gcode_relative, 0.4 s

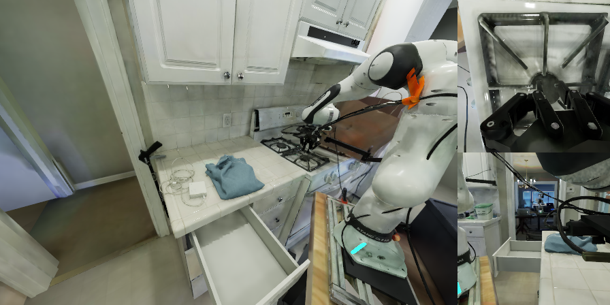R 250 -472 65, 0 0 -100, 88 -48 0, 27. Camera 317 564 527, 40 -77 -50, -87 -49 6

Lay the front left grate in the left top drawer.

G91 G1 X0.0 Y3.4 Z-20.5 A0.0 B0.0 C0.0 S26.9
